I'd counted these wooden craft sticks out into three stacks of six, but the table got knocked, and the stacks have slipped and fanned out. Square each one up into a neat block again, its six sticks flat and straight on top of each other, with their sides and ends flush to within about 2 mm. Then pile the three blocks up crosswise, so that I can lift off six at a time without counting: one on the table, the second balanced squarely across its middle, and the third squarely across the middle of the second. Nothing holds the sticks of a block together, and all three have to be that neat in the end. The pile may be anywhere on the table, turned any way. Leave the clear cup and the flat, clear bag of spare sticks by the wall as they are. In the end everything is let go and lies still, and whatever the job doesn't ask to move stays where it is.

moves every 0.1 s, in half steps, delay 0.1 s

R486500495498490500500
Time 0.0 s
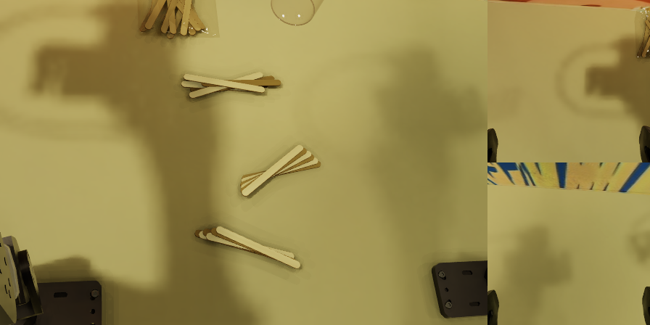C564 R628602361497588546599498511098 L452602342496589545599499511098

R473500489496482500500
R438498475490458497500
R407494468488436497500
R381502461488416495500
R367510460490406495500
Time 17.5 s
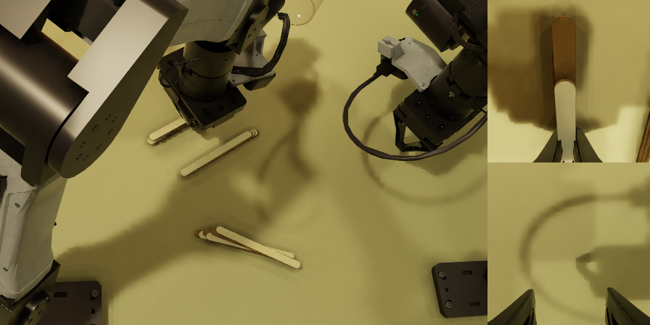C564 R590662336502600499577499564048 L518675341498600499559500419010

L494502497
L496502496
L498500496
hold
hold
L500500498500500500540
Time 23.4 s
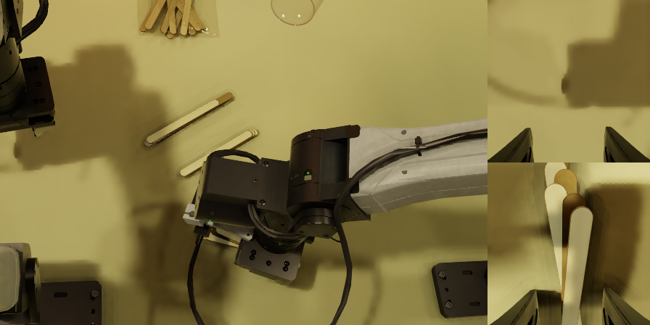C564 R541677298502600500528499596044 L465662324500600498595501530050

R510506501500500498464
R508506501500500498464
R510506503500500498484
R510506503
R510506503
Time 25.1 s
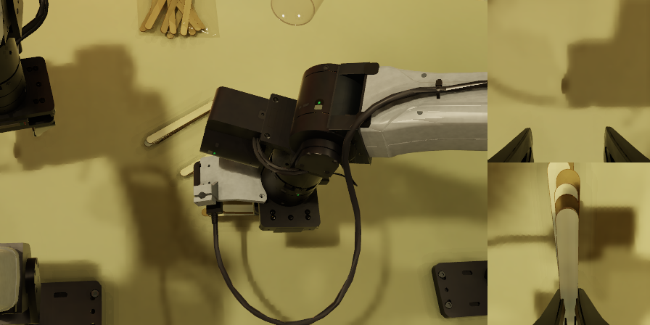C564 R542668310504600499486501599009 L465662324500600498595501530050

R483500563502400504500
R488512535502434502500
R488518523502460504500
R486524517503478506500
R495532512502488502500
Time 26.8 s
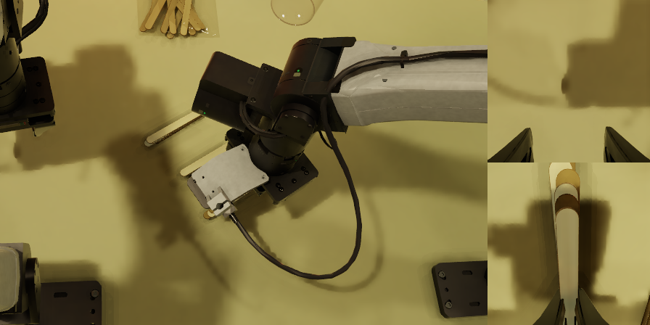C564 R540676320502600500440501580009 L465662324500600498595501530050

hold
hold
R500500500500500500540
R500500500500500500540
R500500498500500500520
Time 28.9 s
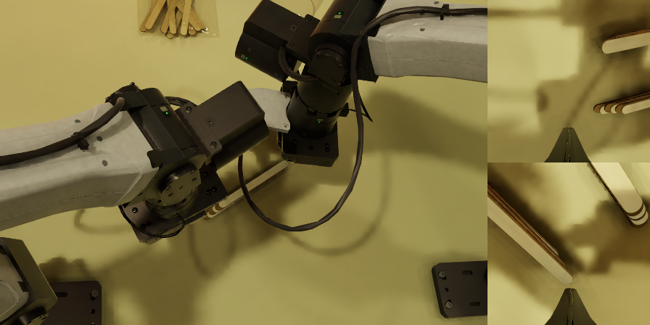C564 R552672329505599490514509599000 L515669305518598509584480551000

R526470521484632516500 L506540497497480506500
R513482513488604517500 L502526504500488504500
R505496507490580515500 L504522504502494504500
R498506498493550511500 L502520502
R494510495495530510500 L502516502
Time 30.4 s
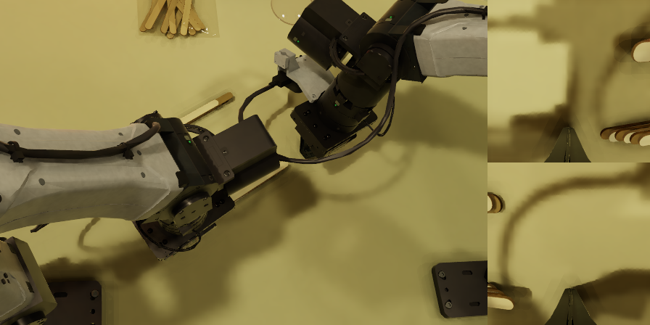C564 R557677333487598488579518559000 L517676305516598511578481560000

R487504487 L500506500
R487504487 L500506500
R487504487 L500506500
R487504487 L500506500
R478502484 L500506500
R466496478 L500506500
R459496474 L500506500
R455492471 L500506500
R455488473 L500506500
R455488473 L500506500
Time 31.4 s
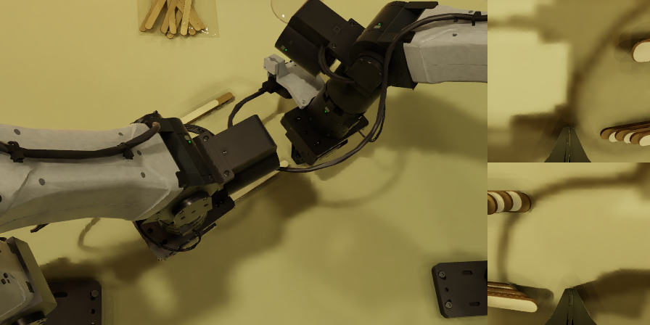C564 R554677331488598488578517560000 L517676305516598511578481560000

R453492473 L500506500
R451496471498504504500 L500506500
R451494471497504506500 L500506500
R451490471498504504500 L500506500
R453494473 L500506500
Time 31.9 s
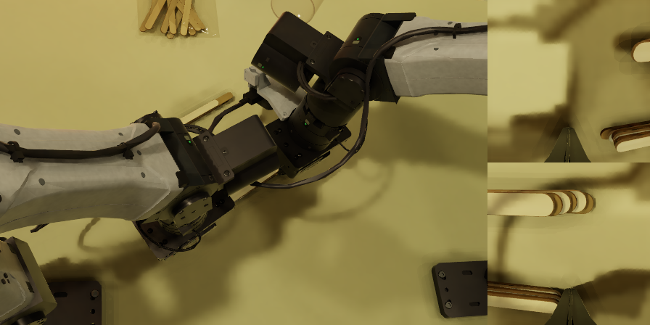C564 R547677326488598488578517560000 L517676305516598511578481560000

R454496475 L500506500
R460500478 L500506500
R470498483 L500506500
R474500481 L500506500
R474504477 L500506500
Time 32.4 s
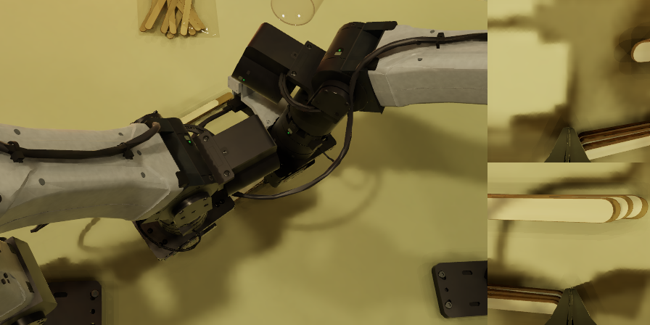C564 R543677323488598488579517559000 L517676305516598511578481560000

R475504473 L500506500
R477506469 L500506500
R477502469 L500506500
R479502470494498503500 L500506500
R479498470491498505500 L500506500
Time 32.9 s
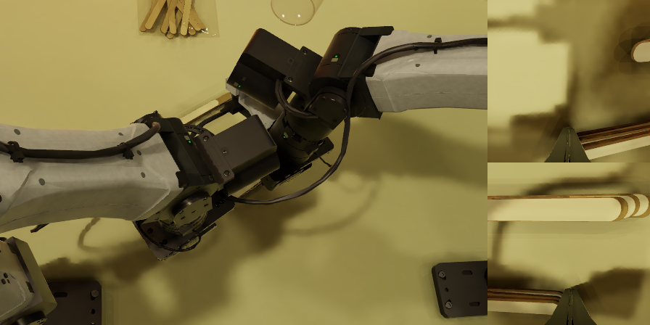C564 R542677323489599491580515558000 L517676305516598511578481560000

R479494472491496505500 L500506500
R479492472491496505500 L500506500
R500500500500500500500 L500506500
L500506500
L500506500
R498500496 L500506500
R499500494 L500506500
R499500494 L500506500
R499500494 L500506500
R498500496 L500506500
R498500496 L500506500
R499500494 L500506500
R497500494 L500506500
R499500494 L500506500
R508498503 L491506493
R517498510 L481504486
R525486515 L474494479
R530476519 L468482475
R525474531 L482478500
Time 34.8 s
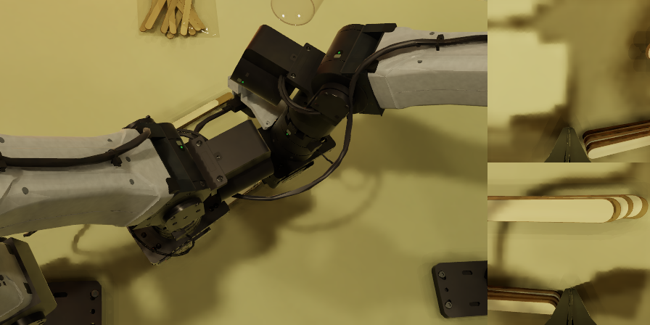C564 R543677323488599489580516558000 L514676303515598510578482560000

R512472541502498504500 L497476528
R498472578501496508500 L499484566
R488472611499494512500 L504484599
R479480606501492514500 L512486594501508494500
R482490575499488512500 L521488573501514492500
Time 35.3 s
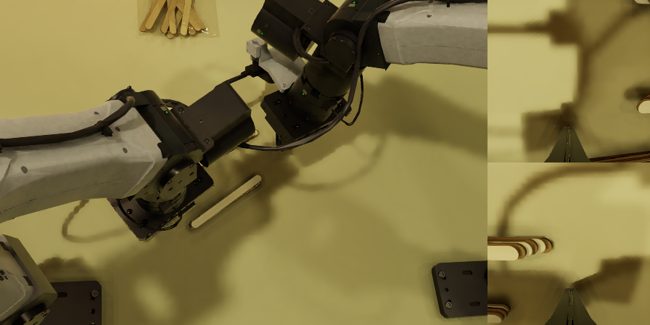C564 R548675338490599488582515555000 L510675312511599510575485565000

R479492530497488510500 L522490540501514492500
R473490509499490510500 L522492522501512492500
R472492501499494508500 L521494514503510490500
R472494497499496508500 L521496514503506490500
R470496495499498508500 L515502510501504494500
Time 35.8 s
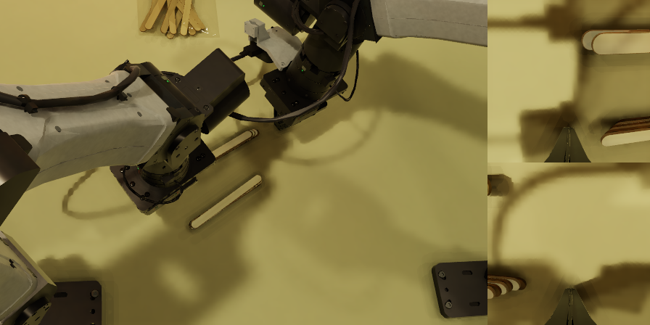C564 R548677343489598486580517558000 L511676318513599511577483561000

R468500495499498508500 L510508503498504496500
R468502495499498506500 L508508501496504496500
R471504491 L504508498496504498500
R475504491 L502506496496504498500
R479504492 L502506498
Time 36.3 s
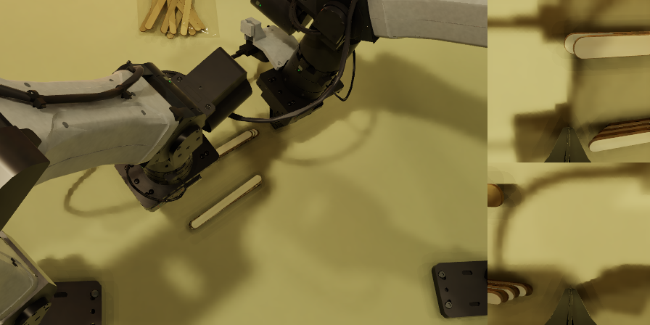C564 R547677343488598487579518559000 L512676319514598512577481561000

R481504492 L502506496
R481504492 L502506496
R481504492 L502506496
R481504492 L502506496
R479504492 L500506496
R481504492 L500506496
R471502485 L500506496
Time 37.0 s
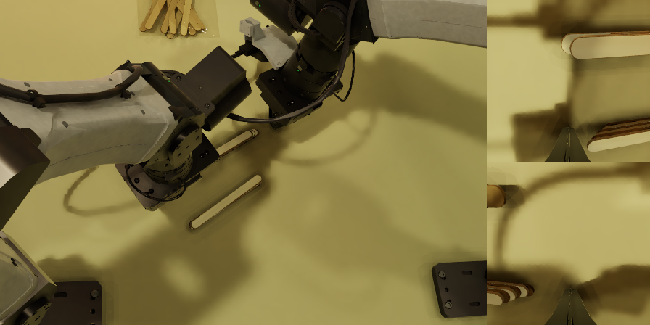C564 R546677343488598487579518559000 L512676319515598512578481560000

R464500480 L500506496
R456496475 L500506496
R455500473 L500506496
R455500471 L500506496
R455498471 L500506496
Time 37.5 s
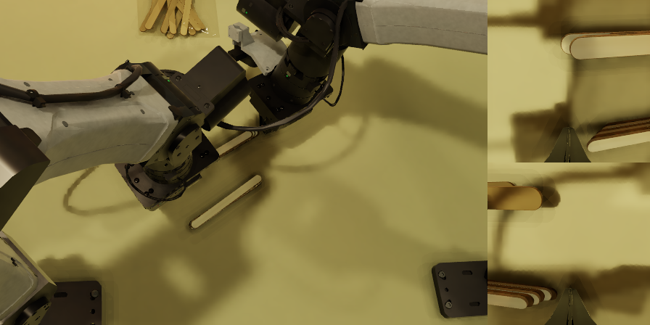C564 R542677340488598487578517560000 L512676319515598512578481560000

R455498471 L500506496
R457500473498502504500 L500506496
R460504476498502504500 L500506496
R464508476496502504500 L500506496
R468510475496502504500 L500506496
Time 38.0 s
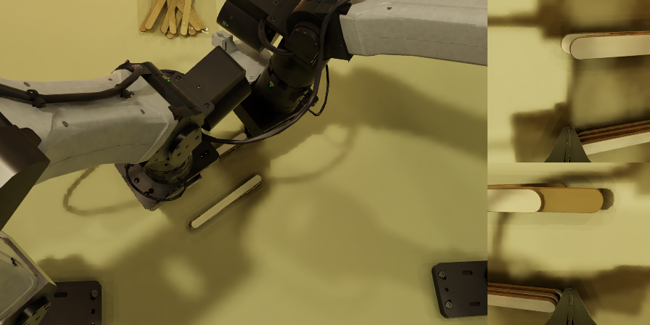C564 R538677337488598488578517560000 L512676319515598512578481560000

R471514471 L500506496
R471512467 L500506496
R471506467496500504500 L500506496
R471506467494498503500 L500506496
R471502467491498505500 L500506496
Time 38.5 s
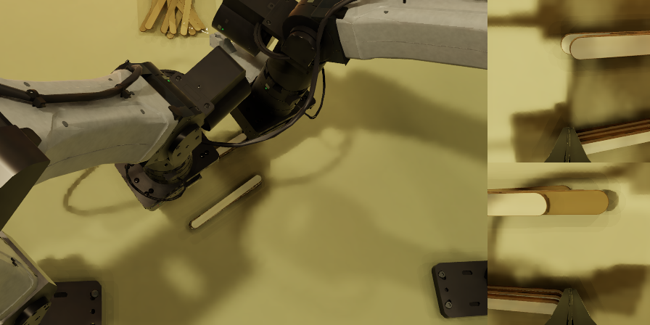C564 R537677337489599490580515558000 L512676319515598512578481560000

R471498467491496507500 L500506496
R473496469491496507500 L500506496
R500500500500500500500 L500506496
L500506496
R498498498 L500506496
R498498496 L500506496
R496498496 L500506496
R496498496 L500506496
R496498496 L500506496
R496498496 L500506496
R497498494 L500506496
R497498494 L500506496
R496498496 L500506496
R496498496 L500506496
R506498503 L491504489
R515496510 L480504482
R523486514 L474492475
R530474517 L469482471
R523472531 L473476493
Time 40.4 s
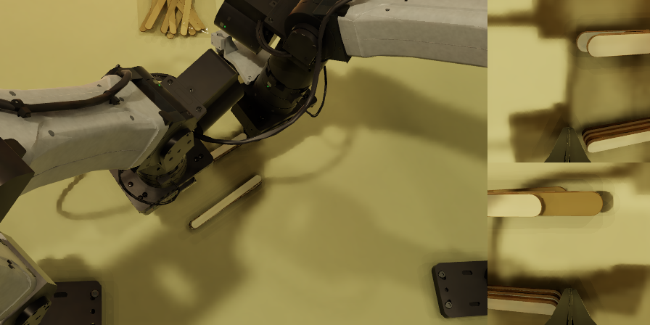C564 R538677338489599489580516558000 L510676317515598511578482560000

R510470539502498502500 L482474520
R484470573501496508500 L476480554
R465472603501494512500 L470480579503504494500
R466486597501494512500 L478482578505508494500
R473494570499494512500 L489484563505512494500
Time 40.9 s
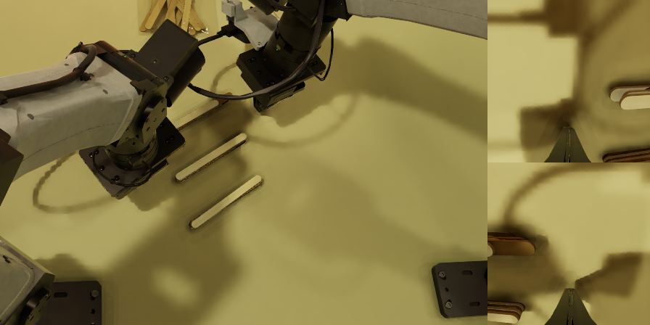C564 R540675353490599488581516557000 L500676324512599508575485565000

R475494530497492510500 L504486541507512495500
R471490509499494510500 L513488531507510495500
R472492497499496508500 L516490524507508495500
R472494495499496508500 L514492522507504495500
R473498493499498508500 L512496519505502494500
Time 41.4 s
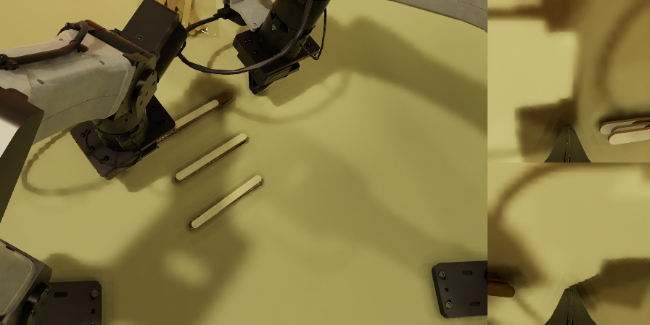C564 R539677356489598486580517558000 L499676327513599508578484561000

R471500493499498508500 L508502515
R469502493499498508500 L507504511
R469502491499498506500 L505504507
R475502489 L504506502
R477502490 L504506502
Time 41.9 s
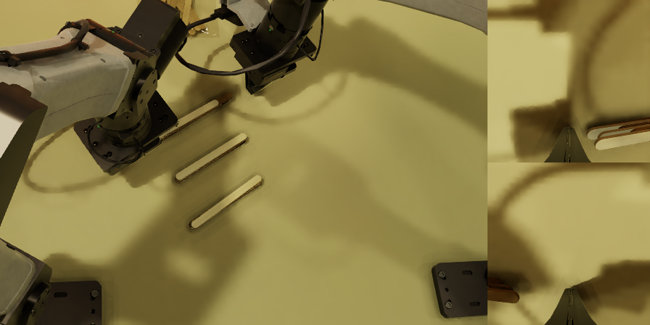C564 R538677356488598487579518559000 L500676329515598510577482561000

R479502492 L504506502
R479504492 L504506502
R481502492 L502506502
R489502493 L502506502
R494502495 L502506502
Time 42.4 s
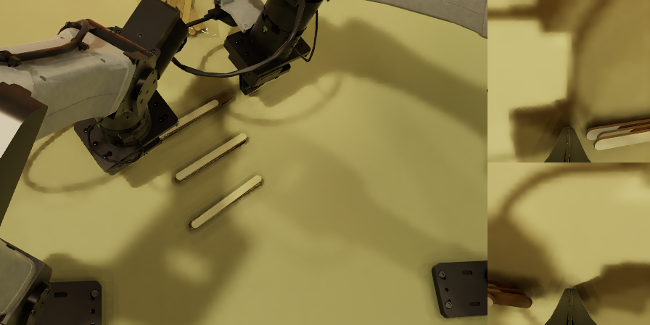C564 R536677356487598487578518559000 L500676329515598510577482561000

R498502496 L502506500
R498504496 L502506500
R500502498 L502506500
R493500487 L502506500
R486498478 L502506500
R481496472 L502506500
R477500471 L502506500
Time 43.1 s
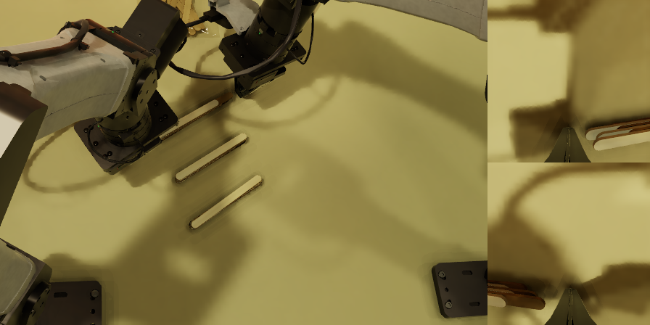C564 R534677354486598486578519559000 L500676329515598511577481561000

R476504475 L502506500
R476506477 L502506500
R474510477 L502506500
R474508475 L502506500
R474510475 L502506500
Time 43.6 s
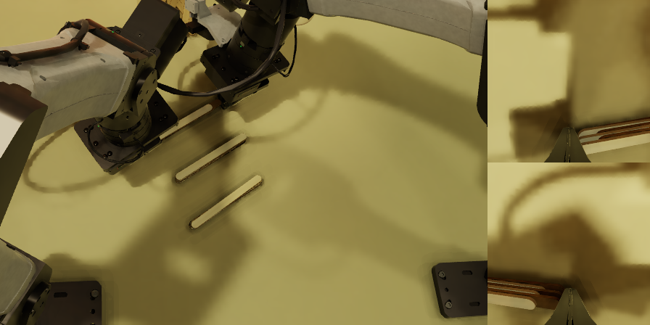C564 R528677349485598486578520559000 L500676329515598511577481561000

R478514478 L502506500
R484512480 L502506500
R490514485 L502506500
R488512479 L502506500
R485510474 L502506500
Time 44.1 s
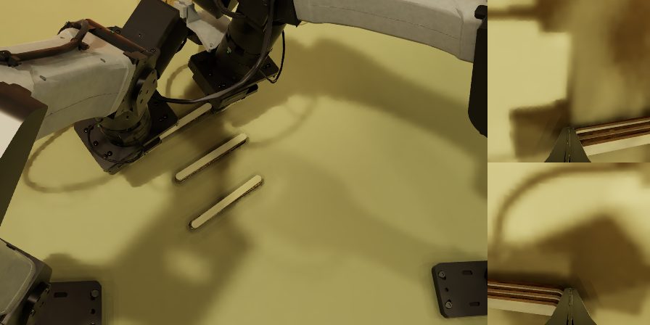C564 R525677347486598487579519558000 L500676329515598511577481561000

R483506470 L502506500
R481504466 L502506500
R480502464494496503500 L502504500
R480502464494496503500 L502506500
R482500464492494503500 L502506500
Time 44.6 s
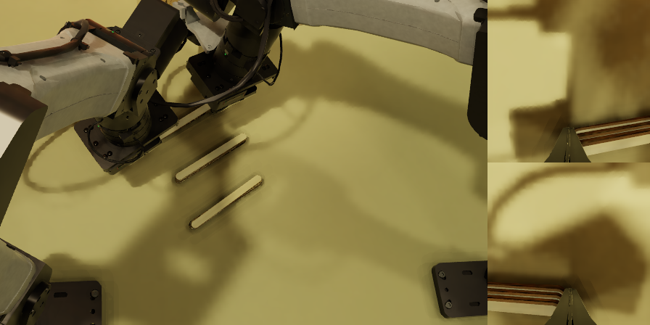C564 R525677347488599490580516557000 L500676329515598511577481561000

R481496466491494505500 L502506500
R481494466491494505500 L502506500
R500500500500500500500 L502506500
L502506500
L502506500
R500498498 L502506500
L502506500
L502506500
L502506500
L502506500
L502506500
L502506500
L502506500
L502506500
L502506500
R510498505 L493504493
R519496512 L483504486
R526486517 L476492479
R532474519 L470482475
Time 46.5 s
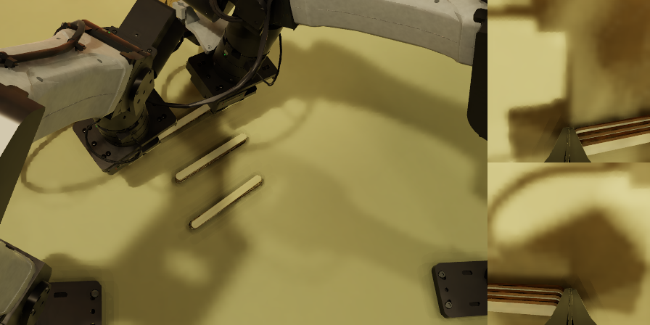C564 R525677347488599490581515557000 L500676329517598511577480561000

R530466519 L480472482
R526456519 L494464497
R518430518 L501444506506502499500
R510406519508498505500 L505424513508502497500
R516400524511498509500 L520420522513514495500
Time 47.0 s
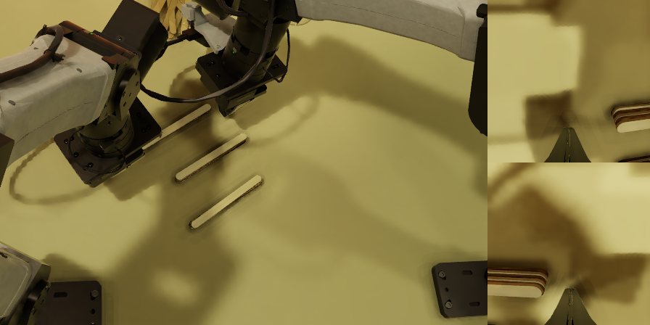C564 R529676346493599485581514557000 L495673322514599504578487562000

R528404525515498512500 L532430523513528495500
R571416515515496508540 L552454507508560501536
R610430503516496504540 L571468493504586504536
R643446497516494498523 L588478483503612508521
R657454496519492496500 L597480478503628508500
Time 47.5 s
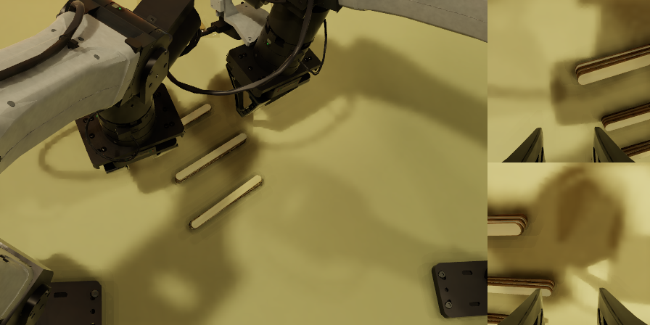C564 R542667343493599485581514557038 L504666321512599499595489529036

R667460495519490494500 L601480476507638509500
R669462496521490494500 L601480478509640509500
R669466496523488494500 L592482481513634509500
R668470493523488494500 L586482487515626508500
R658476492521486492500 L565482493515598506500
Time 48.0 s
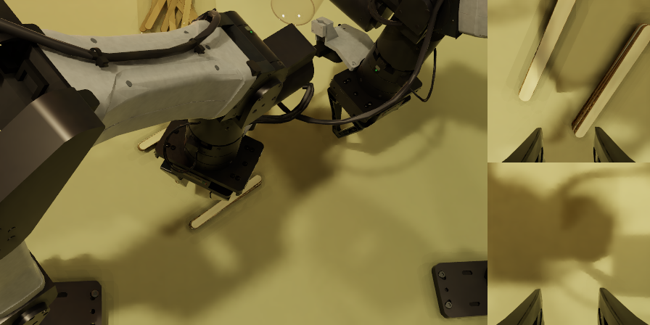C564 R572665339497599488581509558038 L522666314501600492588495452036

R650480491519486492500 L550482501514574503500
R617482494517486492500 L529482507512546501500
R591484495515486492500 L519482512510526499500
R556486500513486493500 L513482511508514497500
R538488500511490495500 L515482512506508497500
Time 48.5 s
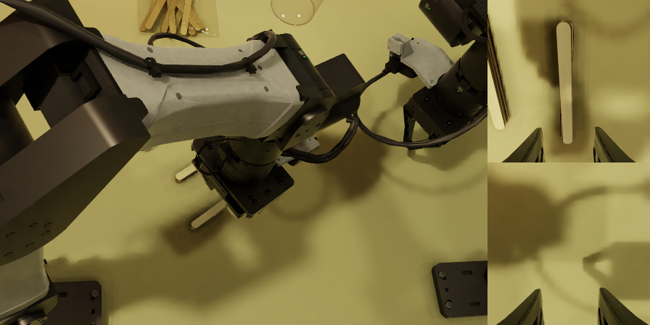C564 R594663337499600494578504562038 L529666312497600496563499423036

R526488501511494495500 L513482509506506497500
R524488501509496495500 L513482509506504497500
R524488501509498495500 L511486507504502498500
R524488501508498497500 L508488505
R520490502508498497500 L506494503
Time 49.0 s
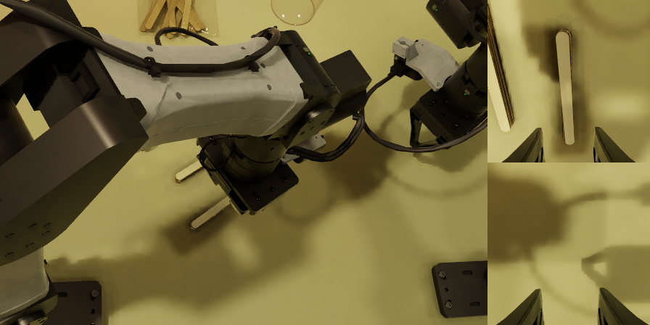C564 R596663337500600496577502564038 L530664313497600498562500421036

R512494501
R506498499
hold
hold
hold
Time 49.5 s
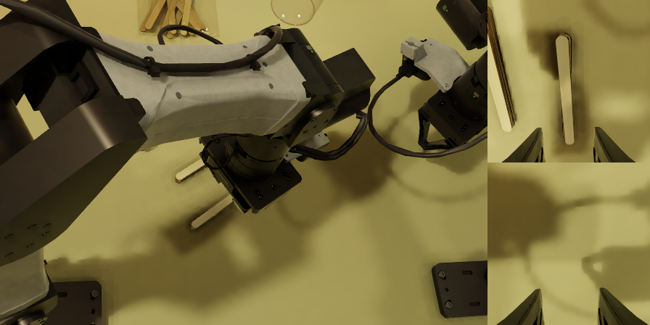C564 R597662337502600498576500565038 L530663313498600499561500421036

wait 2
L496516498
L492528495500496500500
L485544490500494500500
L474560483498492504500
L470560481495492506500
L474556483495492506500
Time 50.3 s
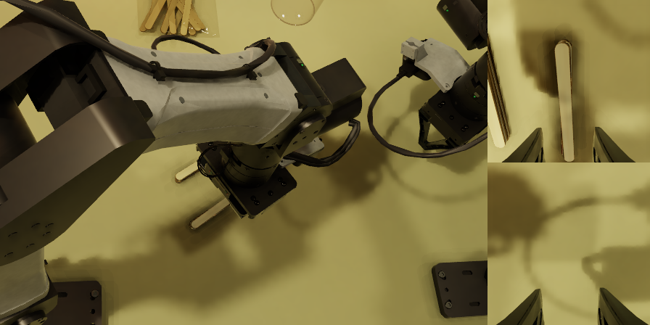C564 R597662337502600499576500565038 L530669313500600500563500422036

L477550486495494506500
L479544488495496506500
L481534488497496506500
L483528488498496504500
L483522490498496504500
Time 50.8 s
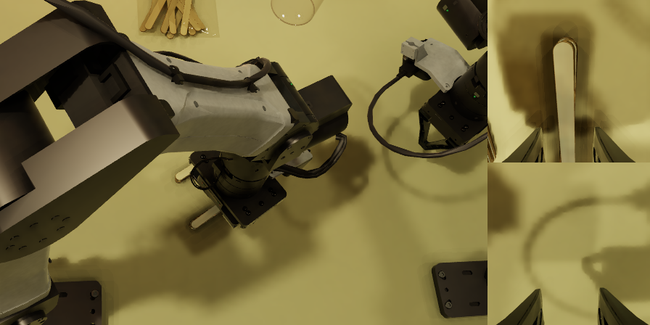C564 R597662337502600499576500565038 L530675312499600500564500423036

L483520490497496506500
L483518490497498506500
L483516490
L483514490
L483514490
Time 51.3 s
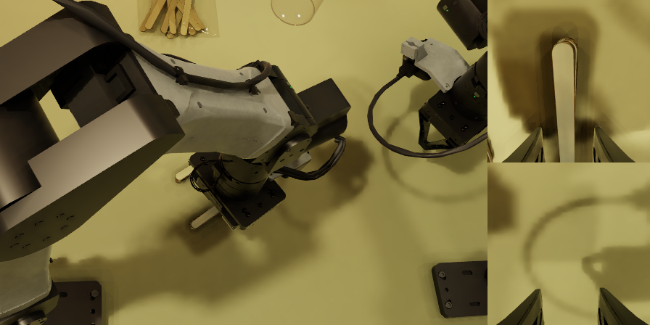C564 R597662337502600499576500565038 L529676312498600499564501423036

L487510493
L490508495
L490508495
L490508495498498502473
L490508495498498502473
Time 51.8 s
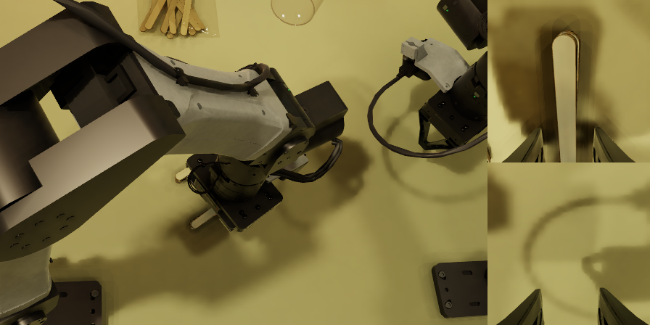C564 R597662337502600499576500565038 L529676312498600499564500423021

L488508495498498502488
L488506495
L488506495
L488508495
L491496493
L491484493
L490468495
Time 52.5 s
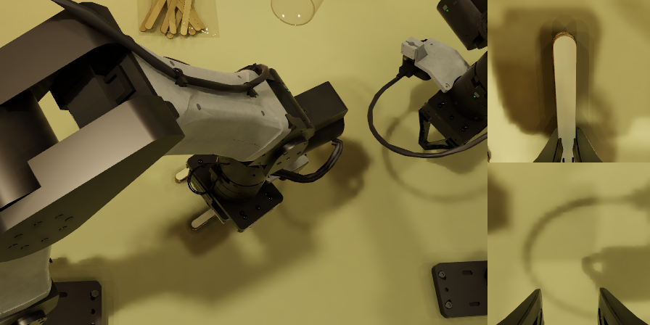C564 R597662337502600499576500565038 L529676312498600499564501423010

L494452499
L509456507503498494500
L525462515507498489500
L526476517507498489500
L522484516507498489500
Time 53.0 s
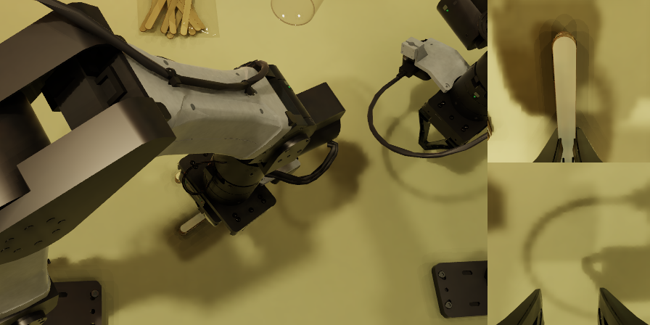C564 R597662337502600499576500565038 L525675309493600496565501424010

L519490514505500490500
L517496512505500490500
L513500509505500492500
L508504505
L502504502
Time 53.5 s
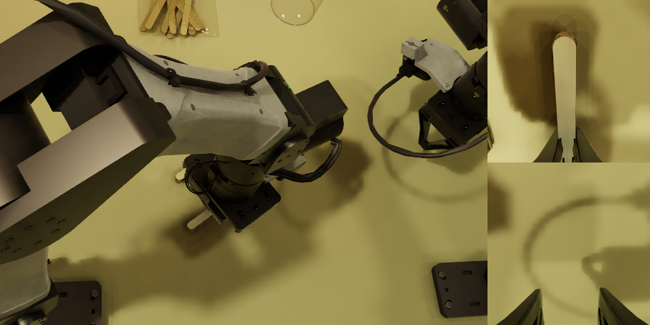C564 R597662337502600499576500565038 L527675311497600498565501424010

L500504502
hold
hold
L502498502
L504498502
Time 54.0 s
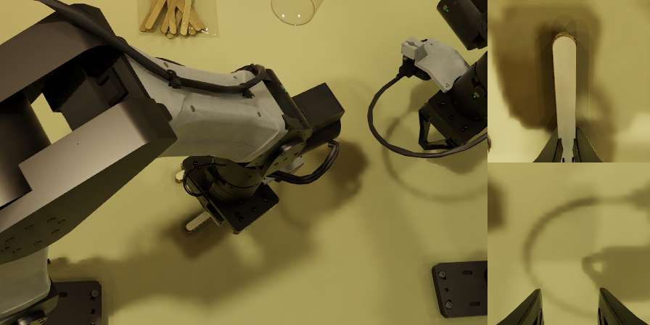C564 R597662337502600499576500565038 L527676311497600499565501424010

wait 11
L502498502500500500540
L502498502500500500540
L502498502500500500521
hold
hold
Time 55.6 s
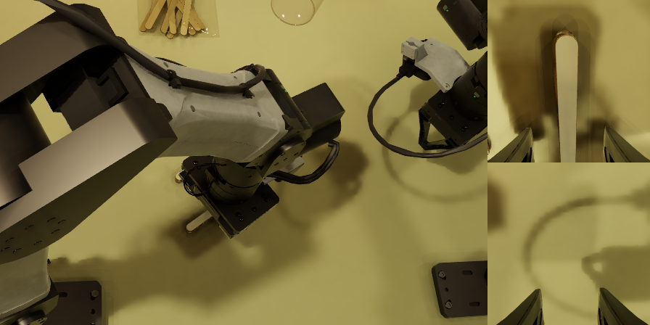C564 R597662337502600499576500565038 L527676311497600499565501424050

hold
hold
L502488500
L500478500
L500452500
L502428502
